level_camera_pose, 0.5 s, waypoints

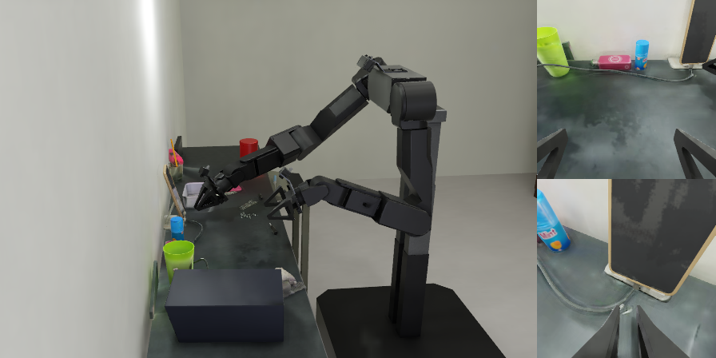R -242 748 1773, -70 54 -47, -56 0 83, 16. L 3 671 1565, -92 39 -10, -10 2 99, 99. Camera 799, 0 34 94, 100 0 0
R439687693430554453444500583016 L501668641408539490490502599099

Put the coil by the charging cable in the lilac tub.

R440690692431555453444500583017
